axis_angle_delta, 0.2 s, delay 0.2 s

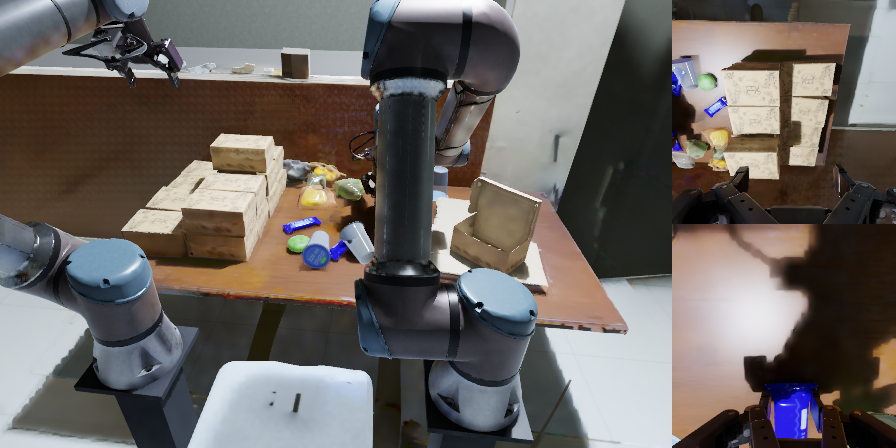R 636 -132 21, 26 0 -97, 1 100 0, 44. L 370 366 414, 46 0 -89, -2 100 -1, 87. Camera -491 -128 643, 84 11 -53, 13 -99 0

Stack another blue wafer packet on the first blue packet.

right position: -1.0 0.9 3.3; rotation: 0.24 0.41 -0.88 2.3; gripper: 4.5
left gripper: 8.8
